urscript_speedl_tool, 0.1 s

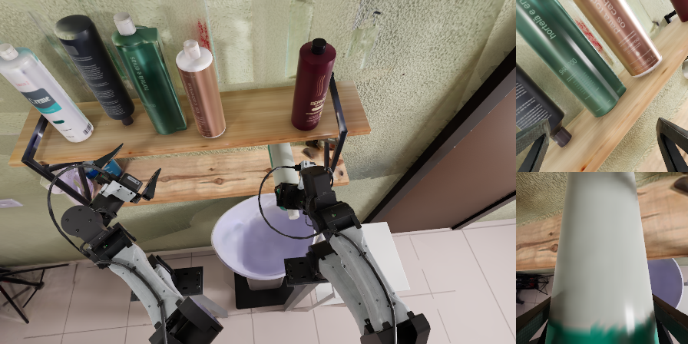R 77 743 373, -38 69 62, 91 39 11, 72. L -296 554 360, 45 -11 89, 73 62 -29, 98. Camera 884, -2 86 51, 100 2 0

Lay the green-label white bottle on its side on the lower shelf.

speedl(in_tool([-0.036, 0.179, 0.128, -0.72, 0.16, -0.47]), a=5) # right
rq_move(172) # right
speedl(in_tool([0.042, -0.297, -0.031, 1.10, -0.39, -0.65]), a=5) # left
rq_move(1) # left
